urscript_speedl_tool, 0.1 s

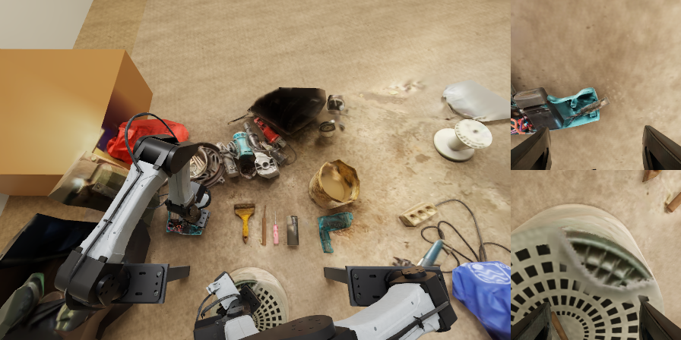R -52 777 -114, -8 98 16, 74 -5 67, 59. L -240 939 150, -1 100 -1, 96 0 -27, 59. Camera 1059, 0 93 37, 100 0 0

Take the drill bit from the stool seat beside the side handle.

speedl(in_tool([-0.116, -0.095, 0.055, 0.11, -0.18, -0.57]), a=5) # right
rq_move(99) # right
speedl(in_tool([0.000, 0.000, 0.000, 0.00, 0.00, 0.00]), a=5) # left
rq_move(98) # left
